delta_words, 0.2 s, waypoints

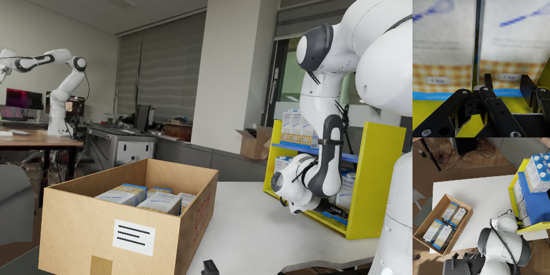R 573 294 846, 89 35 30, 34 -6 -94, 39. Camera 359, 1 7 100, 99 -12 0

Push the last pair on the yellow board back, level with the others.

R left 15 up 9 near 7 tipnear 1 tipright 1 open 1
